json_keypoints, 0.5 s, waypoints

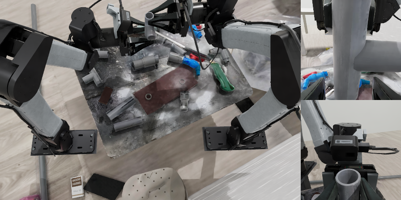R 299 -10 254, -11 99 0, 99 11 0, 24. L 297 2 185, 10 -99 -1, -99 -11 4, 53. Camera -90 15 731, 31 -3 -95, -3 -100 2
{"right": {"points": [311.8, -129.5, 253.7, 277.0, -12.7, 253.9, 320.3, -7.9, 253.8]}, "left": {"points": [284.3, 121.6, 187.2, 260.4, -1.6, 187.0, 333.4, 6.2, 183.9]}}

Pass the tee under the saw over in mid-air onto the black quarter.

{"right": {"points": [311.8, -129.5, 253.3, 288.7, -11.4, 253.4, 308.6, -9.2, 253.3]}, "left": {"points": [286.9, 120.1, 189.7, 264.5, -3.2, 190.1, 336.4, 5.0, 188.5]}}
